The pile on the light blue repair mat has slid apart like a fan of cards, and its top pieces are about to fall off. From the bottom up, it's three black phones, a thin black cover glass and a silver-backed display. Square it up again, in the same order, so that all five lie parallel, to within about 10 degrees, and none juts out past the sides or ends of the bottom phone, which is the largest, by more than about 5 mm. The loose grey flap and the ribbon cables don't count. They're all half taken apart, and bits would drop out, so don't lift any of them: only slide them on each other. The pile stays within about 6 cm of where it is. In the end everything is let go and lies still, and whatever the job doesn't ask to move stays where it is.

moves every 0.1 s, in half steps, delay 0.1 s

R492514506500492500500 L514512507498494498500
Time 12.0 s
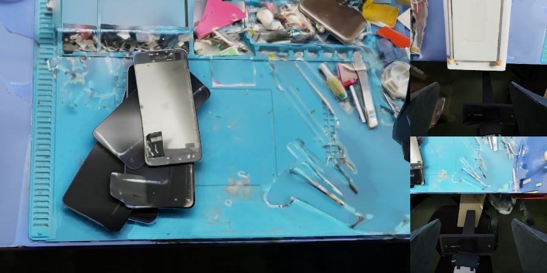C572 R568631288496589545600502505087 L425626283496585552600502505087

R481528511502482500500 L527524514494486496500
R465554518502464502500 L552550527491472491500
R447568519506448504500 L570568540487458487500
R433578520508436506494 L587590549481442483500
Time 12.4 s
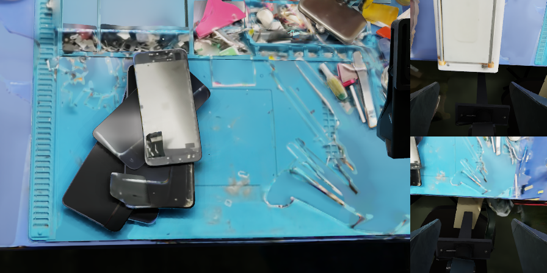C572 R566639292493590544599501513087 L432630285496587549600500509087

R427582520508428506494 L593602556479432483500
R423584521508424506494 L599606558479424483500
R422584523508422506500 L601604558481422483500
R422588525507422508500 L603604560481420483500
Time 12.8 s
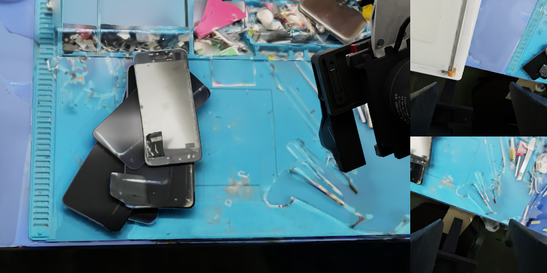C572 R557655296477589540589502546080 L449647294493593535594494534087

R422596527506422508500 L603604560483420483500
R420602527504422508494 L606600565483420483500
R420600527504420508494 L610590571489422483500
R424594525503424510495 L614586573489424481500
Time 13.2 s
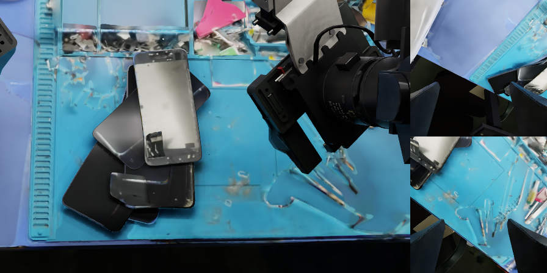C572 R546672301462587530566502575076 L466666301490598517576496565087

R428588524505426510500 L618590569487424479500
R441568518505440510500 L614584563487430477495
R451548513505452510500 L607578555485434479495
R465522508506470508500 L586556541489448481500
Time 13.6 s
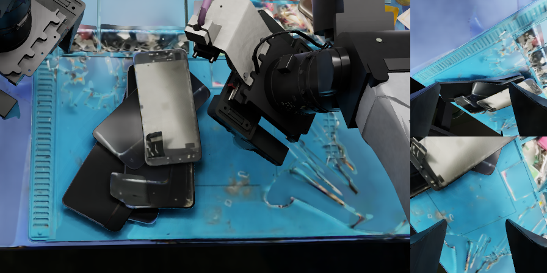C572 R538687304453587516538504592073 L483683311493600507550498587084

R476504507506482508500 L566540530491458485500
R480496505506488508500 L541516517495472490500
R484494505504492508500 L525504510498484492500
R484494503504494508500 L516500505500492494500
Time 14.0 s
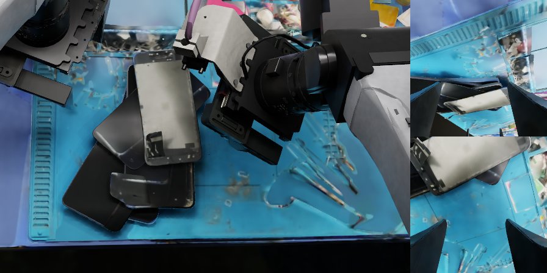C572 R537689304451586513530503595073 L491689316497600502533499595083

R484496503502496508500 L512500503498494496500
R486496501502496506500 L510500501
R490498499 L512500501
R496498500 L510502501
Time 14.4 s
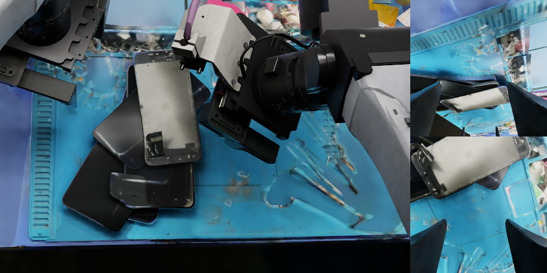C572 R535689304449585513528503596073 L492689316498600502530498595083

L506504498
L504504498
hold
hold
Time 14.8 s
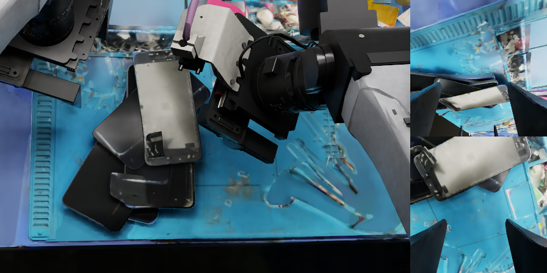C572 R535689304448584513528503596073 L493689316499600501529499596083

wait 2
R500516500 L500514496
R498530498 L502528494
R497550488 L505548484
R493562482492500498500 L505554478
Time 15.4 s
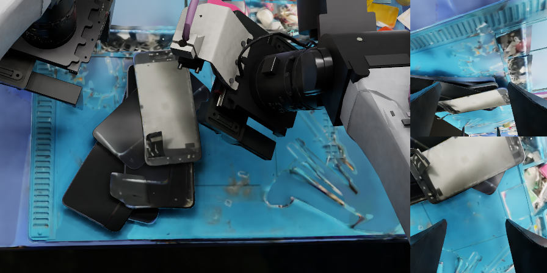C572 R534690306447584515527500596073 L494692316499600501529499596083

R485556483492500498500 L509542477
R477544485492500498500 L513526479
R475526486494502498500 L515510483
R475518488494504498500 L515502483
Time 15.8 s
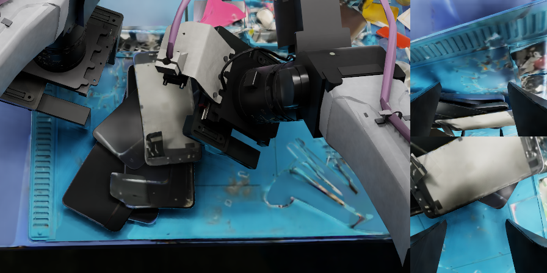C572 R531698305447584514525500597073 L496701313499600500530501595082

R475514490492506498500 L515498481
R477514491492508498500 L515498477
R476514493492508498500 L516498475
R476510493494506498500 L516498473
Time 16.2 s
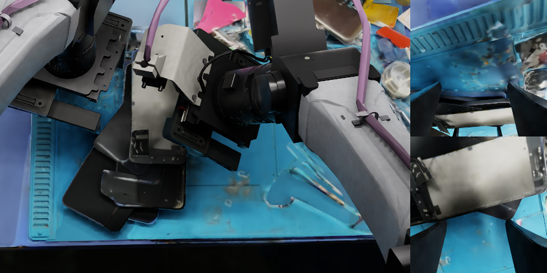C572 R526699304447584513524501597073 L499701312499600501529499596082

R486508493494506496500 L511498477
R494506496496506496500 L509498479
R500506500496506498500 L507498480
R502506500498506498500 L505498482
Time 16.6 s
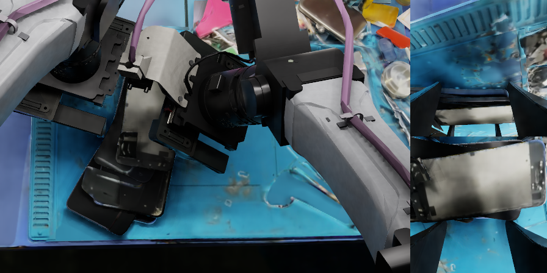C572 R523699304447584512525502597073 L500701311499600501528499596082

R502504500498506498500 L505498482
R502504498 L505498484
R502504498 L503498484
R502504498 L505498486
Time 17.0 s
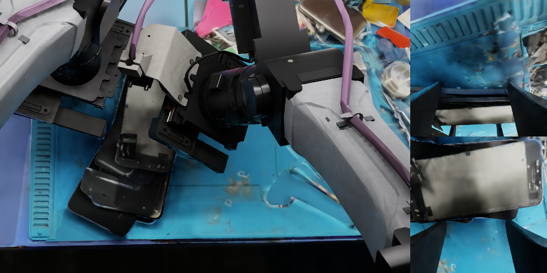C572 R524699304448584513527502596073 L500701311499600502528499596082

L505498488
L505498488
L505498490
L505498490
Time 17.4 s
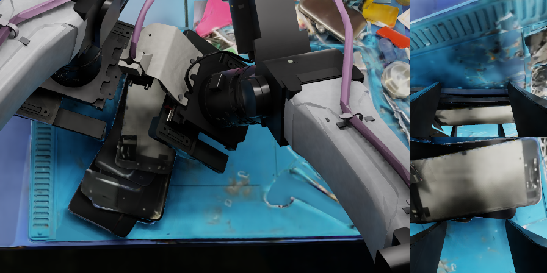C572 R524699304448585513528502596073 L500701310498600502528499596082

L504498492
L504498494
L504498496
L504498498
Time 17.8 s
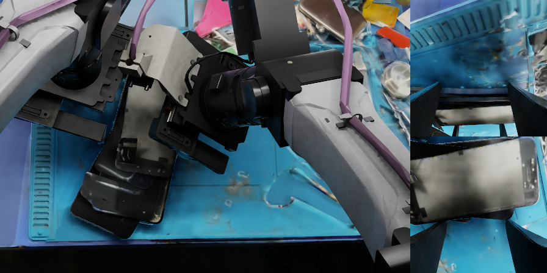C572 R524700304449585513528502596073 L500701310498600501529499596082

L504498498
L504498498
L504498498
L504498498
L504500498
L504498498
L504500498
hold
L504498498
L502496504
L500492508
L503488516502504498500
L503486524
L506486530504510498500
L510492533506514498500
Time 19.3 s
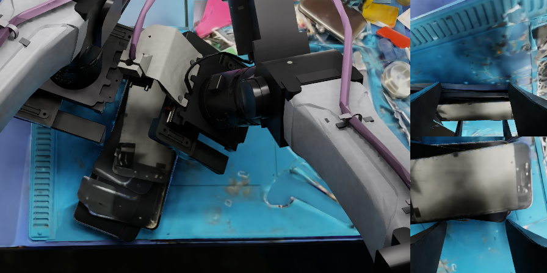C572 R524700304448585513528502596073 L500699309499600500531501595082

L506504530506518502500
L506508526504520502500
L508508527506522502500
L508508527506522502500
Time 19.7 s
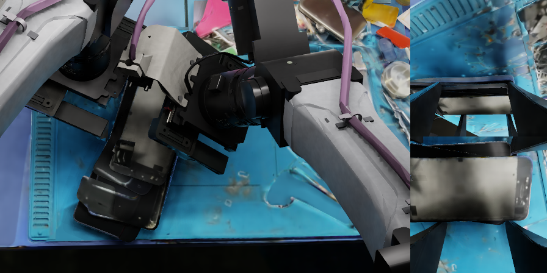C572 R524700304448585513528502596072 L502698309500600499542501591082

L505508524506514502500
L503508520506512502500
R496498500 L503508518506508500500
R496498500 L503508518506506500500
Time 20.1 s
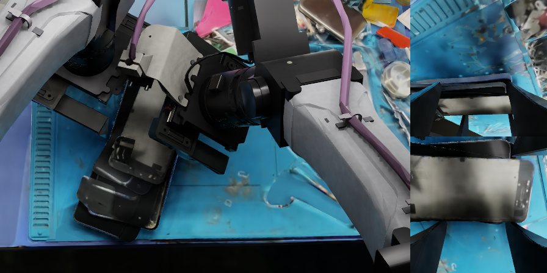C572 R524700304449585513528502596072 L502698310499600499546501589082

R496498500 L503508518504506500500
L503508518504504500500
R496498500 L503506516
R496498500 L501504510
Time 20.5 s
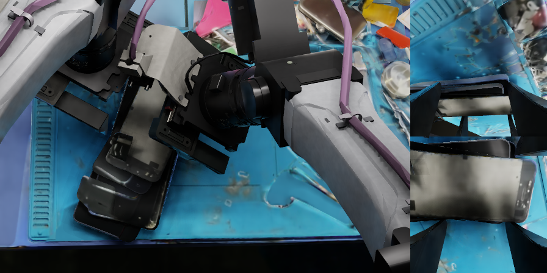C572 R524700304449585513528502596072 L502698312499600500548500588082

R496498500 L501504510
R496498500 L502504506
R496498500 L500504502
R496498500
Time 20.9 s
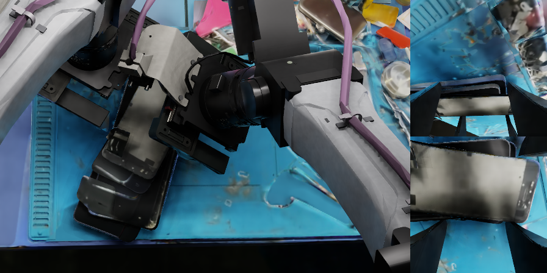C572 R524700304449585513528502596072 L503698313499600501548499587082

R496498500
R506492500 L492494506500498500500
R518486499 L485486511500494500500
R527484514500498502485 L475474513
R536480534504498498485 L463464514500494502500
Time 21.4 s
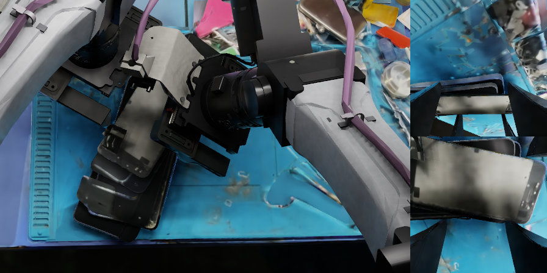C572 R524700302447584510527505596069 L503698313500600501549499587082

R540478561508500496471 L440452506502496502500
R543482577510502493478 L422444497504500504500
R547486581509504491467 L409444454510496503471
R551490577507504488478 L409440420520494501471
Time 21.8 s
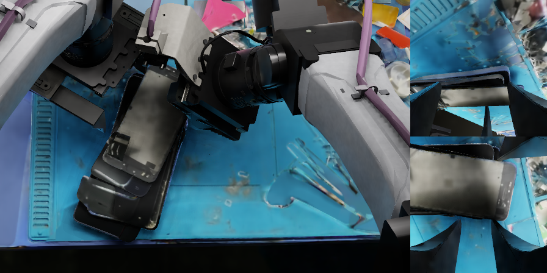C572 R526697309444582509524506597032 L501695310503600498552500586076

R544494575507506488474 L416438391524492499460
R532494570507506488485 L423446379522492501474
R506498559505506488500 L433466376520490501463
R487502551503506488500 L446480374520488501476
